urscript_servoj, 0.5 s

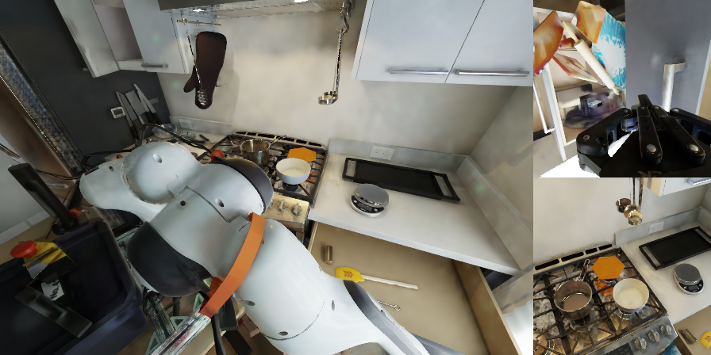R joints -92 65 12 -84 37 129 -44, 212 -598 -94, 60 23 -77, 72 25 64, 1. Camera -74 -518 648, 58 57 -59, 69 -73 -2
servoj([-1.6048, 1.1359, 0.2130, -1.4738, 0.6456, 2.2429, -0.7720])
rq_move(251)

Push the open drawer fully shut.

servoj([-1.5040, 1.1221, 0.2803, -1.5365, 0.6858, 2.3674, -0.7232])
